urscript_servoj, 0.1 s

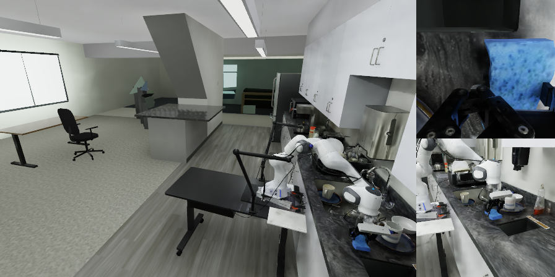R joints -48 35 0 -92 1 129 -144, 460 -522 185, 1 -1 -100, -100 -7 -1, 60. Camera -16 -1718 1137, -34 88 -32, 93 36 0
servoj([-0.8453, 0.6155, -0.0060, -1.6122, 0.0125, 2.2521, -2.5167])
rq_move(81)

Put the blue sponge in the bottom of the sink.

servoj([-0.8460, 0.5978, -0.0069, -1.6050, 0.0100, 2.2083, -2.5183])
rq_move(197)
